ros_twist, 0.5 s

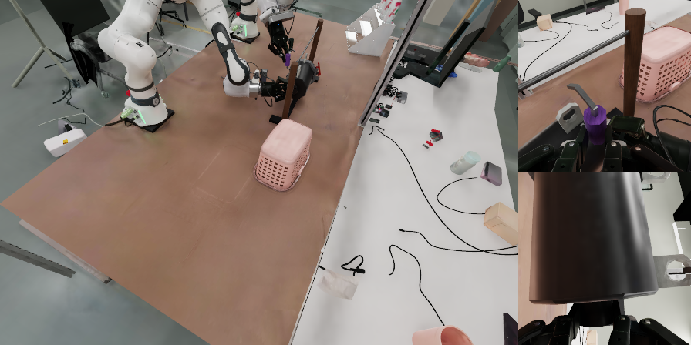R 592 -117 142, 89 45 1, 0 -2 100, 37. L 518 -81 268, 66 -47 -59, -61 -79 -6, 21. Camera 861 -1149 871, -22 54 -81, 89 44 6

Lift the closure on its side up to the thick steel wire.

right_twist: {linear: {x: 0.001, y: -0.004, z: 0.002}, angular: {x: 0.00, y: 0.03, z: -0.06}}
right_gripper: {position: 0.000}
left_twist: {linear: {x: 0.042, y: 0.004, z: 0.002}, angular: {x: 0.05, y: -0.12, z: 0.10}}
left_gripper: {position: 0.000}
